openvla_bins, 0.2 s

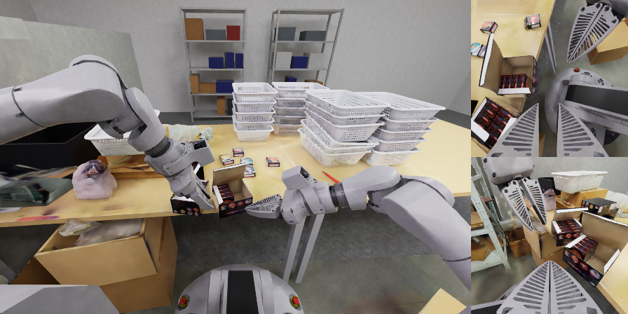R 45 162 582, -79 29 54, 37 -47 80, 0. L -85 135 580, 34 65 68, 31 61 -73, 33. Base. Camera 581, 1 -86 -51

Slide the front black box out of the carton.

128 128 128 128 128 128 0 128 128 128 128 128 128 72 136 128 128
